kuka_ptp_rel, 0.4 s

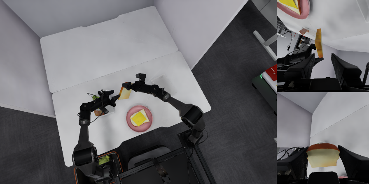R joints 25 114 -80 78 18 -28, 484 -19 197, 60 62 -50, 3 -65 -76, 88. L joints -3 112 -81 -72 56 -94, 445 88 216, 31 -82 -49, 83 48 -28, 51. Camera 142 34 1103, 28 -11 -95, -35 -94 0

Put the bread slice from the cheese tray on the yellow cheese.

R: PTP_REL {A1 -0.06, A2 0.04, A3 0.11, A4 0.79, A5 0.04, A6 -0.75}
R: GRIP(81.2)
L: PTP_REL {A1 -0.05, A2 0.39, A3 0.21, A4 -0.97, A5 -0.04, A6 -1.27}
L: GRIP(51.7)
